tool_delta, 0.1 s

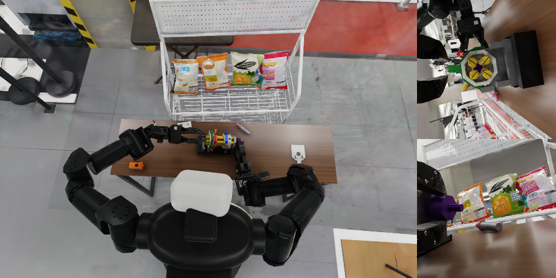R 142 1244 442, -18 0 98, -19 98 -3, 41. L -34 1147 435, 93 36 4, 3 -19 98, 23. Camera 1327, -1 94 35, 100 1 0

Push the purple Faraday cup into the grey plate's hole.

R498499500488499502497 L500500500500500500501
